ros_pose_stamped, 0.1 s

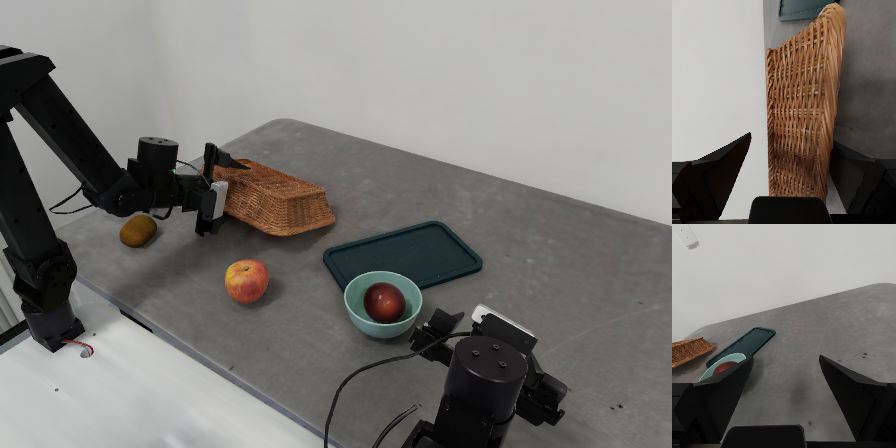R 240 -287 125, 96 12 -26, 5 -96 -26, 87. L 378 254 95, 89 -24 -38, -38 2 -92, 85. Camera -199 -345 585, 68 45 -58, 54 -84 -1
right_pose: {position: {x: 0.2399, y: -0.2874, z: 0.1249}, orientation: {x: -0.792, y: 0.059, z: -0.596, w: 0.120}}
right_gripper: {position: 0.0866}
left_pose: {position: {x: 0.3782, y: 0.2543, z: 0.0947}, orientation: {x: -0.532, y: 0.636, z: -0.458, w: 0.321}}
left_gripper: {position: 0.0852}

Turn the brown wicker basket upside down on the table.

right_pose: {position: {x: 0.2399, y: -0.2875, z: 0.1249}, orientation: {x: -0.792, y: 0.059, z: -0.596, w: 0.120}}
left_pose: {position: {x: 0.3733, y: 0.2617, z: 0.0723}, orientation: {x: -0.564, y: 0.636, z: -0.421, w: 0.317}}
left_gripper: {position: 0.0862}
